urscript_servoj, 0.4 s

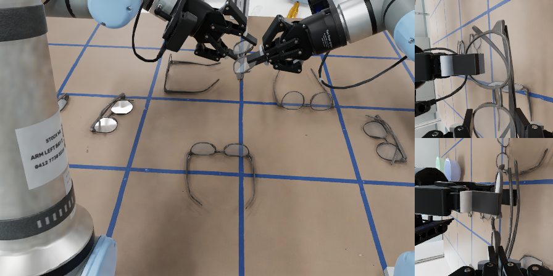R joints 89 -79 123 -131 -28 -5, 464 -10 187, -1 88 -47, 3 -47 -88, 4. L joints -91 -110 -112 -53 31 -173, 527 3 171, -5 -86 -51, 5 51 -86, 48. Camera -134 47 572, 69 4 -72, 6 -100 1
servoj([1.5516, -1.3740, 2.1457, -2.2893, -0.4885, -0.0908]) # right
rq_move(243) # right
servoj([-1.5827, -1.9166, -1.9492, -0.9188, 0.5441, -3.0265]) # left
rq_move(116) # left

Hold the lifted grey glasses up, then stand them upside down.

servoj([1.5522, -1.3735, 2.1464, -2.2939, -0.4885, -0.0884]) # right
rq_move(255) # right
rq_move(70) # left
